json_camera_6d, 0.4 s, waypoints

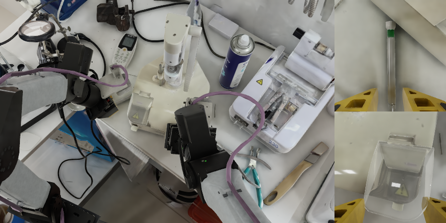R 49 49 787, -9 -24 97, 99 10 12, 57. L -155 -23 891, 38 16 91, 47 82 -34, 25. Camera 831, 0 -38 -92
{"right": {"position": [0.049, 0.049, 0.787], "rotation": [0.124, -0.966, -0.228, 0.988, 0.099, 0.117], "gripper": 0.057}, "left": {"position": [-0.155, -0.023, 0.891], "rotation": [0.797, -0.556, -0.237, 0.466, 0.815, -0.344], "gripper": 0.025}}

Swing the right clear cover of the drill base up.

{"right": {"position": [0.047, 0.043, 0.777], "rotation": [0.145, -0.958, -0.246, 0.983, 0.111, 0.149], "gripper": 0.052}, "left": {"position": [-0.157, -0.021, 0.893], "rotation": [0.805, -0.550, -0.223, 0.467, 0.818, -0.336], "gripper": 0.024}}
